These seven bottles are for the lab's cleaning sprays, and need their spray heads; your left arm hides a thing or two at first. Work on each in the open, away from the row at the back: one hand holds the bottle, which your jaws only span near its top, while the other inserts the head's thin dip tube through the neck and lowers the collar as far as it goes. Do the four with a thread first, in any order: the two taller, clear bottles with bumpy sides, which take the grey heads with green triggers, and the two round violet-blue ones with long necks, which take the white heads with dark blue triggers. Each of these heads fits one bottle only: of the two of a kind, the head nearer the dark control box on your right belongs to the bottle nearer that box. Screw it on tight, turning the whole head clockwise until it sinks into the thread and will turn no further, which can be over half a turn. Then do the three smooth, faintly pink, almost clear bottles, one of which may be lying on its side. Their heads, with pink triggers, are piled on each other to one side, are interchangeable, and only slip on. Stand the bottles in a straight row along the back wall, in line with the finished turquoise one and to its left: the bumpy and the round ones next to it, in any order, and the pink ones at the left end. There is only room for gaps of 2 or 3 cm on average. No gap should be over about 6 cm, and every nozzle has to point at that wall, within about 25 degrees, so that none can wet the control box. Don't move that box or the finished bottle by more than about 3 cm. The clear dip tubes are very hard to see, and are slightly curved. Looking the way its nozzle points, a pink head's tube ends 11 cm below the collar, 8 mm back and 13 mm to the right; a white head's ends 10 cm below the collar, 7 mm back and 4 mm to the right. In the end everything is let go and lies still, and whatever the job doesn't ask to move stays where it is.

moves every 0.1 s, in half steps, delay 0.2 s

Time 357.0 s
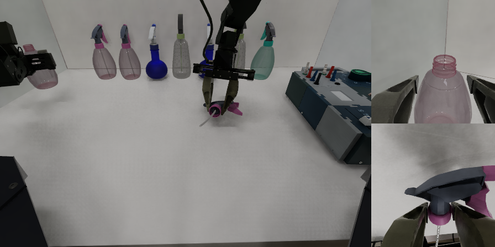C537 R524570352484589457594500465028 L382550406466505594594498534061

R497484508 L501494498
R497484508 L498496499
R497484508
R498488506
R499494504
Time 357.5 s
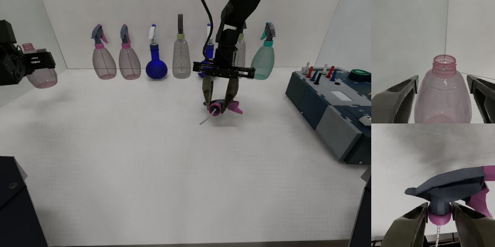C537 R524569352484589457594500465028 L382549405466505594594498534061

R499498502
hold
R498498503
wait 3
R500490500 L514500498500504500490
R499480502 L526502492500508500490
R498470503507496500490 L552500487502516501490
R498466503512494501490 L576498485502522501490
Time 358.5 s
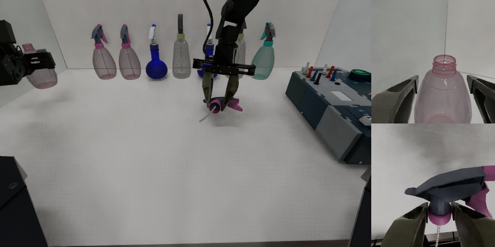C537 R524566352484589458594501465028 L384549404468505595595499532061

R499470502510494500490 L578498486502522501490
R500478497513492500490 L581498485503524500490
R501480498517492498490 L584498481501526498490
R498480499521490498490 L590500477500526500490
R498486499516492499490 L572500484500520500490
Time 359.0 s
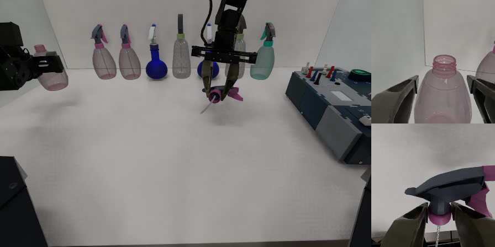C537 R523560354486593467595504470028 L398549400482505598598499518061

R500488500516490499490 L575502483500522500490
R502490501519490502490 L577502480500524500490
R499486502522488501490 L587502477500526500490
R498490499517490500490 L572504481500520500490
R500492497517490500490 L573504479499522502490
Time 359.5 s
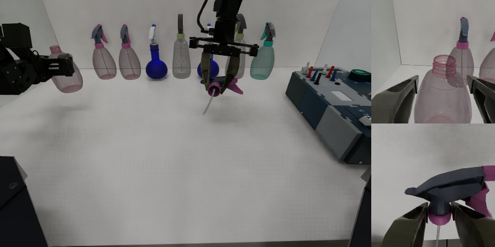C537 R522556354487597480597508477028 L413549395498505600600498502061

R500492500520488500490 L577504477499524502490
R499486502522486501490 L589504474499526502490
R500492500517488500490 L573506479499520502490
R500492500517488500490 L573504479500522500490
R500490503519488502490 L577502477500524500490
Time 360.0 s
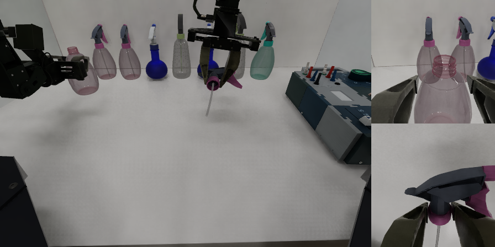C537 R521552355487599495598513487028 L430548391515505599599498485061

R499488502522486501490 L586506472499526502490
R499492502517488500490 L572506477499520502490
R497494500516488502490 L572506477499522502490
R499492502519488502490 L576504475500522500490
R498488503522486504490 L587506470500526500490
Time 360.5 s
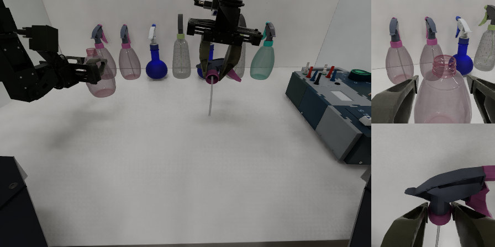C537 R520548356485599507599515496028 L443548387529504596596498471061

R500494500516488502490 L572504477500522503490
R499494502516488502490 L569508474499522502490
R499492502519486502490 L575508473499522502490
R498490503522484501490 L588508469499526502490
R499494502516488502490 L573508472499522502490
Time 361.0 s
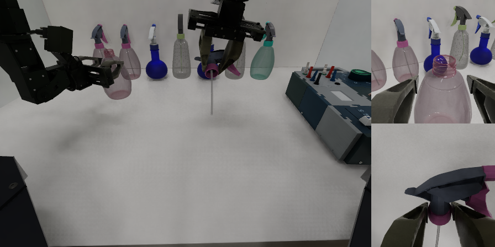C537 R520544357481596520598518507028 L457548383543504590590498457061

R499494502516488502490 L568508473499522502490
R498492503519486502490 L574506475499522502490
R495490504520484503490 L586506472499526502490
R496496502516486502490 L572504477500522500490
R498494503516488502490 L570502480500522500490
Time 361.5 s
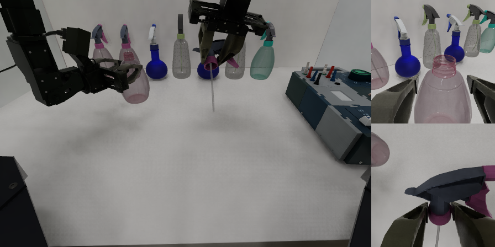C537 R518540358475591533596519518028 L473549377558505582582498442061

R498492503518486503490 L576504479500522500490
R496490502520484503490 L588504473500526500490
R496496502516488502490 L572504477500522500490
R494494501518488503490 L570504477500522500490
R496492502519486504490 L576502479500522500490
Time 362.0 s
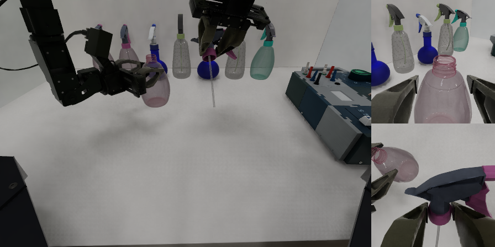C537 R517536359469585543593520530028 L488549372570505571571499430061

R495486504521484506490 L589504474500526500490
R496496502513488502490 L566504479501520498490
R496492502518486503490 L558512483501518498490
R494482505525482506490 L558522483500518500490
R491470508533478510490 L548536483497514500490
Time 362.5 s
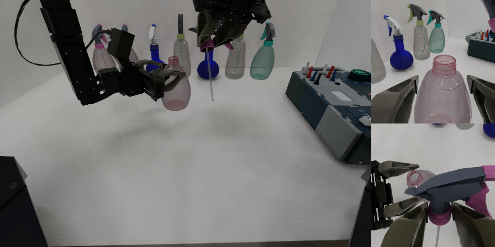C537 R516531360461576551589519541028 L501549368579504561561499421061

R493468510534478511490 L532544484497510500490
R493468510533478512490 L516540492
R494468511533476512490 L508532496
R493470510530476510490 L506522495
R494476508527476508490 L508516493
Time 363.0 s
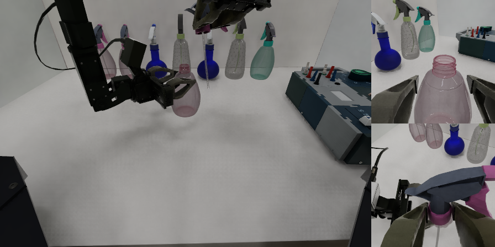C537 R513520361444556562579514559028 L506554367582505556557499418061

R494484505521480506490 L508512493
R498498503510490503490 L508514493
R499502504506492502490 L506512495
R499502504506492502490 L508512493
R499500504509492502490 L506508495
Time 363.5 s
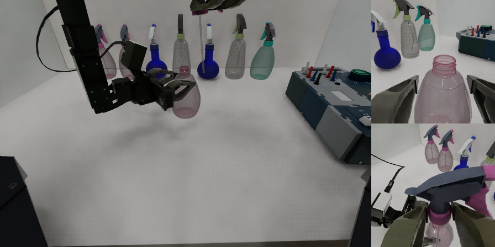C537 R511514362434542562570507571028 L506555367582505556556498418061

R501500506508492503490 L505506496
R502506504504494501490 L501502498
R501506506504496501490
R499506504503496502490
R499510504
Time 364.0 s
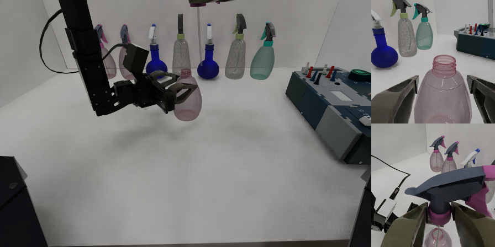C537 R510510362429536561566503575028 L507556366583505555555498417061

R504516505
R505520504
R505520504
R505520504
R505520504
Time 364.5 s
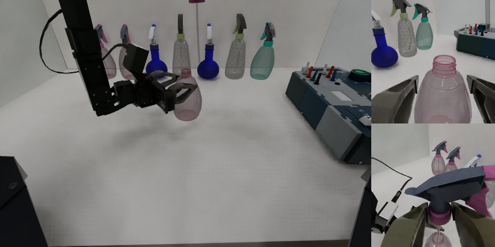C537 R509509362428534560565502576028 L507556366583505555555498417061

R504520505
R502514504
R500508500
hold
hold
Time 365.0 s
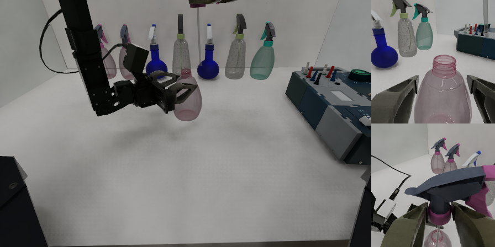C537 R510511363428535560565503576028 L507556366583505555555498417061

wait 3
R496500505
R491500508502500501490
R482498517503500502490
R473492522505498504490
R473486520506498505490
R474484518505498506490
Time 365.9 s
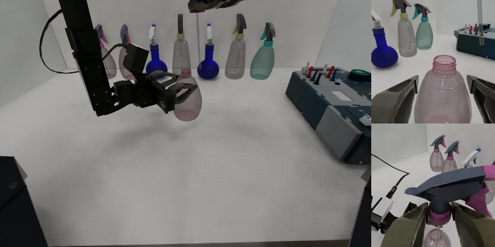C537 R509513365429536560565503576028 L507556366583505555555498417061

R474484515505498506490
R475484516505498504490
R476484515505500504490
R479484512505498504490
R479482512504498505490
